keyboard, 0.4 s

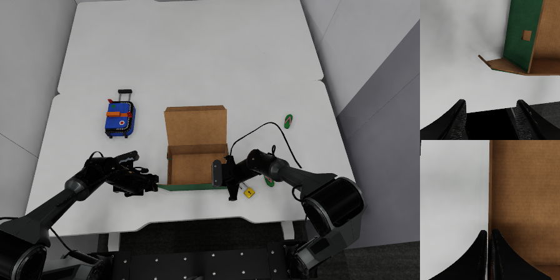R 26 868 261, -50 87 -2, -4 0 100, 2. L -203 826 229, 31 95 2, 94 -31 13, 45. Camera 939, 0 90 44, 100 1 0

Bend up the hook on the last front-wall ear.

R> x2 L> a11 w16 i1 e7 x5
